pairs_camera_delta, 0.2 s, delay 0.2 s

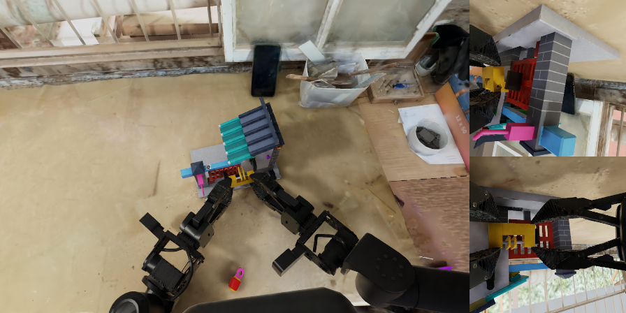R 48 59 677, -69 -56 47, -7 -59 -81, 35. L -10 72 673, 55 -72 43, -6 -55 -83, 35. Camera 718, 0 -40 -91

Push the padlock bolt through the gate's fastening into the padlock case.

R: position x=-2 y=+1 z=-1 rotation rx=+0.0 ry=-0.4 rz=+0.2 grip=+15 | L: position x=+2 y=+1 z=-1 rotation rx=+0.5 ry=+0.1 rz=+0.3 grip=+11
